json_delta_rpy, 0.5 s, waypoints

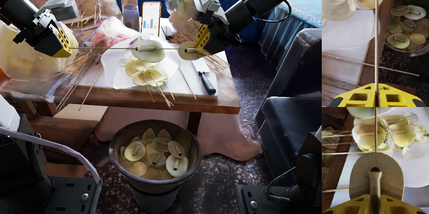R 345 -72 561, 12 67 -73, 94 17 31, 8. L 286 249 564, 11 -56 -82, -98 -19 0, 1. Camera -138 19 798, 73 1 -69, 3 -100 3

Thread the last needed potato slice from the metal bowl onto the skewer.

{"right": {"position": {"x": -3.1, "y": 4.5, "z": 9.6}, "rotation": {"roll": 0.5, "pitch": 0.0, "yaw": 0.0}, "grip": 0.00}, "left": {"position": {"x": 0.0, "y": 0.1, "z": -0.1}, "grip": 0.00}}
